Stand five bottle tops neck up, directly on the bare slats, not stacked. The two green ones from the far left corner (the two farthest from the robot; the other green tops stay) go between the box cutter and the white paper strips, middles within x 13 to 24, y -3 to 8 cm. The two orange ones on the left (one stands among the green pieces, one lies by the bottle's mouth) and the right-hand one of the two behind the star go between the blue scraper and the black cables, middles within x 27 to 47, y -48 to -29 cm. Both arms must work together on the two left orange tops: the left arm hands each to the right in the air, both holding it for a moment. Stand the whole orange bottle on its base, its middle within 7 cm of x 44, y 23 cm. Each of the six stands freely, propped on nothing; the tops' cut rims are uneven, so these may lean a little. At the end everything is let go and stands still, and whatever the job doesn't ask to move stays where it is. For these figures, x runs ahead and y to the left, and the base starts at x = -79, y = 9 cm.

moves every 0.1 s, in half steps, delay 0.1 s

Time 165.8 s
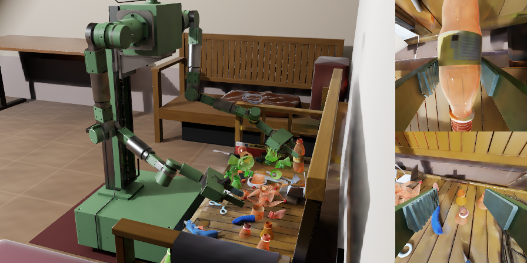C520 R542695585588548495494501400068e412644638 L625703713575544450557496582050e493642764 E500545

L496508501e502506518
L497510503503502501500
L496508501
L496508501
L498506501
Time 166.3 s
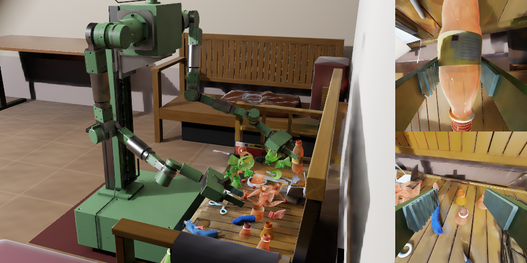C520 R542695585588548495494501400068e412644638 L623705713574545450558496581050e493642766 E500545

L500506500
L500508500
L500504500
L500504500
L500508500e506504519
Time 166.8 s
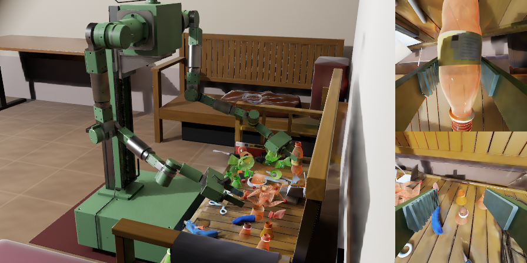C520 R542695585588548495494501400068e412644638 L623707713573546450558496581050e494643768 E500545

L500506500e505504520
L501506502
L501508502
L501506502
L500506500
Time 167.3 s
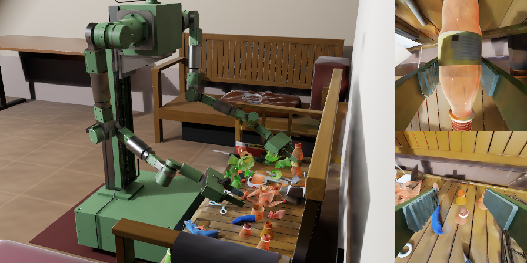C520 R542695585588548495494501400068e412644638 L623709713573546450558496581050e495643771 E500545

L500508500
L500500500
L500500500
hold
hold
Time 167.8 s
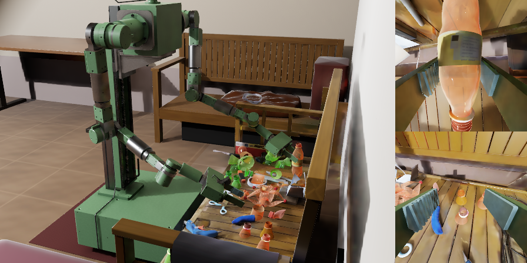C520 R542695585588548495494501400068e412644638 L624709713574545450558495581050e496643771 E500545

hold
hold
L500500500500500500524
L500500500500500500524
L500500500500500500511
hold
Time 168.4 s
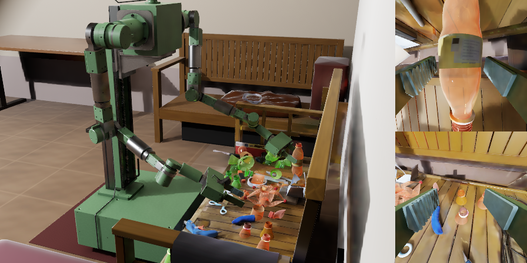C520 R542695585588548495494501400068e412644638 L624709713574545450558495581074e495643771 E500545

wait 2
L500470500
L500440500
L487440506
L477452512
L472456516
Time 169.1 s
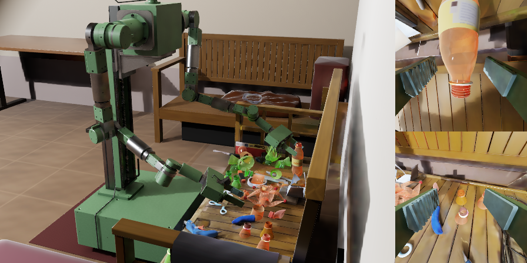C520 R542695585588548495494501400068e412644638 L622698714574545450558495581074e489643766 E500545

L472458516e459506510
L484476510e478506516
L494498502
hold
hold
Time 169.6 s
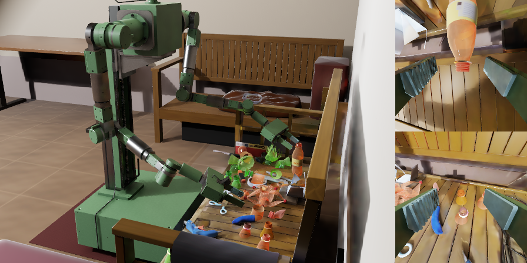C520 R542695585588548495494501400068e412644638 L618692716574545450558496581074e482643766 E500545

L489494506500500500507
L480490509500500500507
L475490508
L475490508e474506522
L475490508e476508527
L475492508
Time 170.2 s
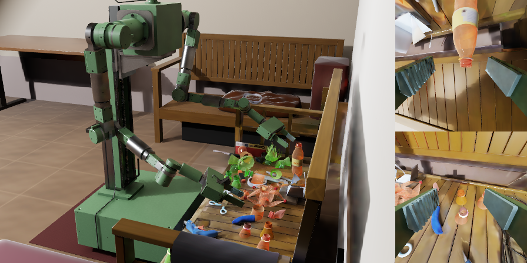C520 R542695585588548495494501400068e412644638 L612689718573545449558496581080e477644768 E500545

L478494510
L485494505
L487494505e488504521
L485492505e486506528
L484496508
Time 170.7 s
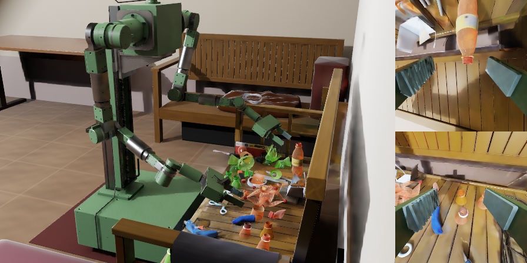C520 R542695585588548495494501400068e412644638 L607687719573546449558496581080e472644771 E500545

L485496505
L487494505
L489496504
L491496503
L491496503
